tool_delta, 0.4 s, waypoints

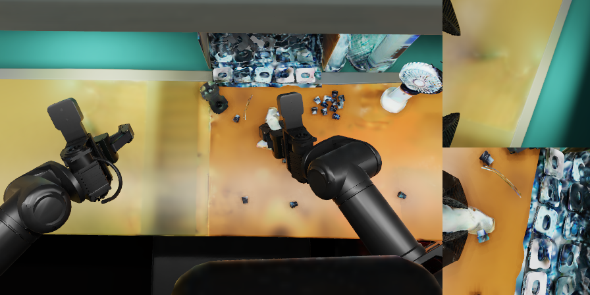R 140 976 244, -11 86 50, 98 2 20, 31. L -284 874 196, -20 85 48, 92 0 38, 95. Camera 988, 0 98 19, 100 0 0

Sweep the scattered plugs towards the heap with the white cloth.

R508570497516501471469 L500500500500500500499
